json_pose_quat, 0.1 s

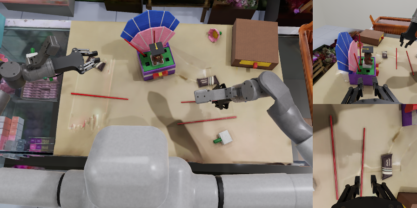R 329 -242 104, 22 30 -93, 95 16 27, 22. L 422 171 234, 37 -90 -21, -92 -39 5, 20. Camera 2 -45 1040, 31 1 -95, 2 -100 -1
{"right": {"position": [0.329, -0.242, 0.104], "rotation": [0.010, -0.619, -0.762, -0.187], "gripper": 0.022}, "left": {"position": [0.422, 0.171, 0.234], "rotation": [0.363, 0.657, -0.416, 0.514], "gripper": 0.020}}

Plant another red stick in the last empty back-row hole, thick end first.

{"right": {"position": [0.306, -0.236, 0.087], "rotation": [0.007, -0.638, -0.763, -0.099], "gripper": 0.023}, "left": {"position": [0.422, 0.170, 0.234]}}
